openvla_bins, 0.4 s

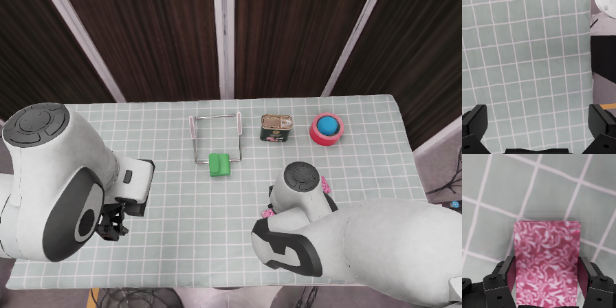R 142 178 885, 2 41 91, 36 85 -39, 52. L -213 114 627, 1 45 89, -10 89 -45, 85. Camera 907, -1 -40 -92

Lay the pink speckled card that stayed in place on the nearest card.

128 130 132 128 128 128 126 128 128 128 128 128 128 255
